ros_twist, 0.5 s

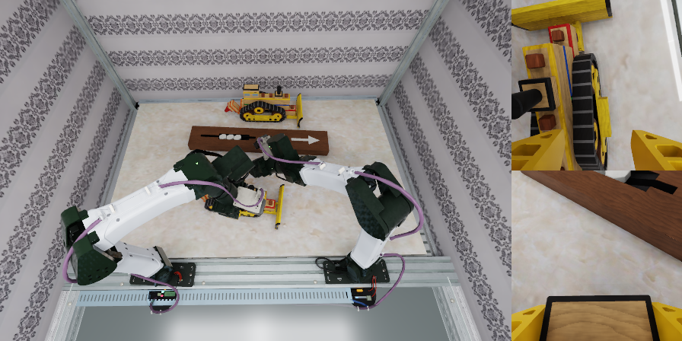R 367 -4 79, 50 53 -68, 58 -79 -20, 63. L 167 56 176, 8 -27 -96, -95 27 -16, 44. Camera -102 2 848, 49 1 -87, -1 -100 -1

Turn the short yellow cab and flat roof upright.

right_twist: {linear: {x: -0.006, y: 0.013, z: -0.061}, angular: {x: -0.05, y: -0.24, z: 0.10}}
right_gripper: {position: 0.022}
left_twist: {linear: {x: -0.002, y: 0.000, z: -0.004}, angular: {x: 0.01, y: 0.01, z: 0.00}}
left_gripper: {position: 0.044}
